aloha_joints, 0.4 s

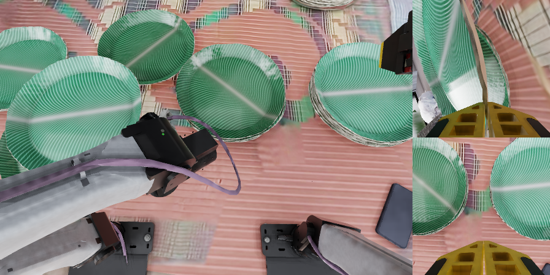R joints -12 77 98 -82 -6 -12, 279 -274 308, 48 0 -88, 1 -100 1, 0. L joints -53 80 50 -81 -48 -26, 189 180 137, 46 63 -62, -38 -49 -78, 2. Camera 57 -7 557, 35 2 -94, 1 -100 -2
[-0.933, 1.405, 0.880, -1.411, -0.841, -0.460, 0.02, -0.216, 1.349, 1.703, -1.434, -0.101, -0.208, 0.00]

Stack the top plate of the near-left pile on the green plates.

[-1.077, 1.322, 0.830, -1.038, -0.908, 0.056, 0.00, -0.216, 1.349, 1.703, -1.434, -0.101, -0.208, 0.00]
